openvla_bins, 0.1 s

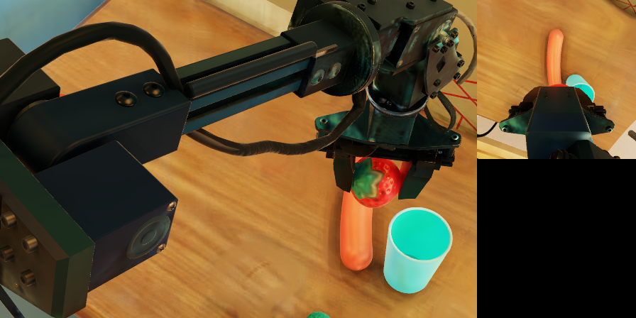R 102 12 587, 1 57 82, 99 12 -9, 35. Camera 595, 0 -57 -82

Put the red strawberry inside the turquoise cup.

133 129 126 128 128 128 0
